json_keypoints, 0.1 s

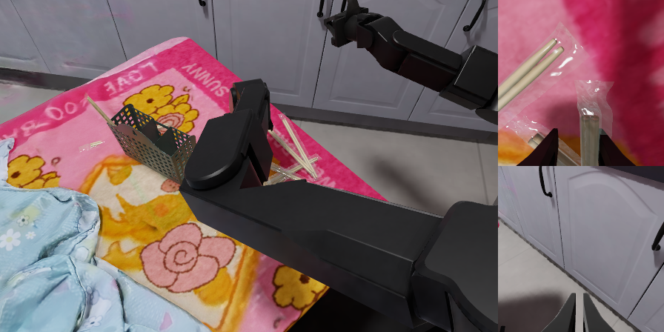R 526 -397 153, 89 -27 -36, -28 -96 0, 5. L 491 -38 14, 2 1 -100, -57 -82 -2, 27. Camera 114 388 739, 38 -43 -82, -75 -66 0
{"right": {"points": [418.7, -364.9, 196.5, 529.5, -384.7, 153.0, 522.4, -408.7, 153.0]}, "left": {"points": [488.5, -39.0, 133.8, 477.2, -57.5, 13.4, 504.3, -18.8, 14.2]}}

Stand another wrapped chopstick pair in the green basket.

{"right": {"points": [418.8, -364.9, 196.4, 529.6, -384.7, 152.9, 522.5, -408.8, 152.9]}, "left": {"points": [482.8, -43.8, 127.8, 472.3, -58.8, 7.7, 494.7, -27.1, 8.0]}}
